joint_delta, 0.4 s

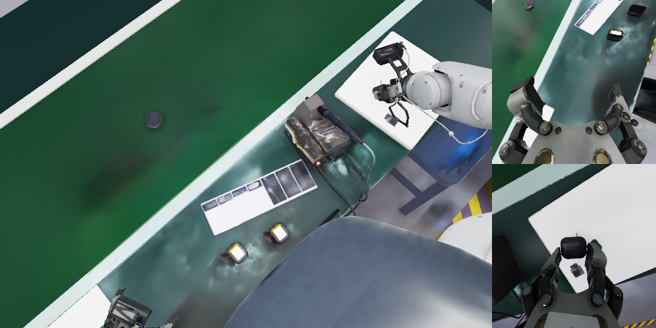R joints -34 4 2 -83 14 8 19, 337 -643 60, 46 -19 -87, -37 -93 0, 47. L joints 30 -16 10 -112 50 -7 6, 336 168 105, 41 -71 -57, -91 -40 -15, 121. Camera 189 18 1017, 25 -23 -94, -68 -73 0

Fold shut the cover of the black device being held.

R503429505591494481509490 L500500500500500500500499
